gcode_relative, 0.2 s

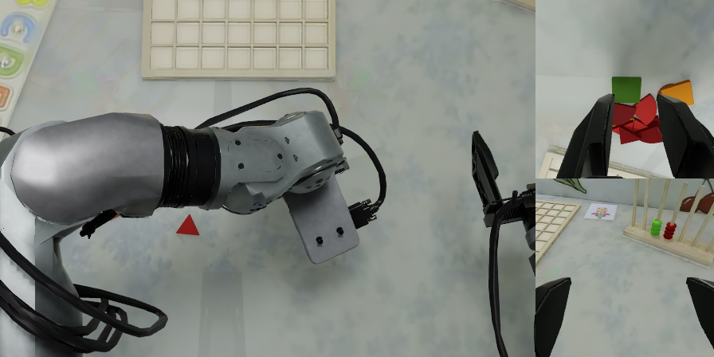R 275 -232 110, 93 19 -32, 20 -98 -1, 82. L 237 -14 37, -1 2 -100, -43 90 2, 30. Camera 151 5 686, 13 1 -99, 3 -100 0

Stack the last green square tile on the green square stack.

T2 G91 G1 X-0.4 Y0.3 Z-0.1 A0.0 B0.0 C0.0 S29.9
